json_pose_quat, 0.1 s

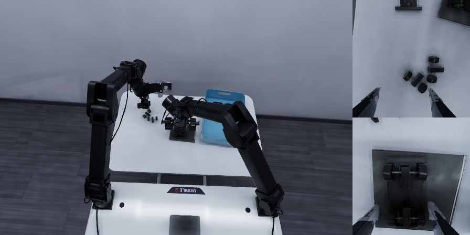R 349 28 38, 20 2 -98, 0 -100 -2, 67. L 465 191 83, 4 -24 -97, -99 -16 0, 61. Camera -169 36 938, 54 1 -84, 4 -100 1
{"right": {"position": [0.349, 0.028, 0.038], "rotation": [0.011, -0.995, 0.000, -0.100], "gripper": 0.067}, "left": {"position": [0.465, 0.191, 0.083], "rotation": [0.078, 0.755, -0.644, 0.095], "gripper": 0.061}}

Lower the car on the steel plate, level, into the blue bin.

{"right": {"position": [0.359, 0.026, 0.044], "rotation": [-0.001, -0.992, 0.003, -0.128], "gripper": 0.068}, "left": {"position": [0.463, 0.189, 0.083], "rotation": [0.086, 0.755, -0.643, 0.098], "gripper": 0.060}}
